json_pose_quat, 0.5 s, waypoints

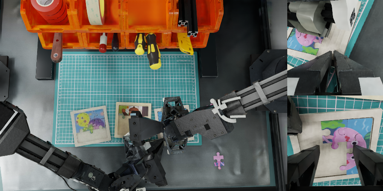R -129 -117 25, 10 -2 -99, 99 7 10, 40. L -181 -83 19, 50 -69 -52, -86 -42 -27, 0. Camera -186 -10 790, 19 -3 -98, -2 -100 3
{"right": {"position": [-0.129, -0.117, 0.025], "rotation": [0.046, 0.683, 0.728, 0.027], "gripper": 0.040}, "left": {"position": [-0.181, -0.083, 0.019], "rotation": [0.148, 0.702, -0.517, 0.467], "gripper": 0.000}}

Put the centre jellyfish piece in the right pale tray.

{"right": {"position": [-0.161, -0.230, 0.039], "rotation": [0.017, 0.694, 0.719, 0.012], "gripper": 0.041}, "left": {"position": [-0.181, -0.081, 0.014], "rotation": [0.144, 0.704, -0.520, 0.461]}}
